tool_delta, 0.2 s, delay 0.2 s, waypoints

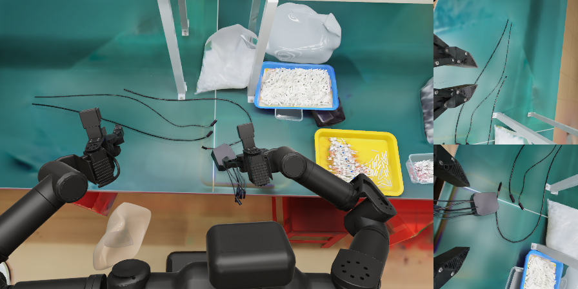R 111 1116 366, -11 89 44, 97 0 25, 108. L -322 976 401, -15 72 68, 98 -1 22, 35. Camera 1277, 1 94 34, 100 -1 0

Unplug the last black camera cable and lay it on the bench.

R501499498500500500499 L500500500500500500501
